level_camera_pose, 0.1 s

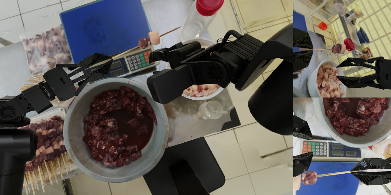R 14 465 123, -49 85 18, -36 -38 85, 28. L -117 448 139, 76 36 54, 39 42 -82, 3. Camera 735, -2 100 7, 100 2 0
R503616281451585518464462585028 L471612285576536554539542418003

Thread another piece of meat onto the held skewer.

R499628270446583509471471591027 L471612285576535554539542418000
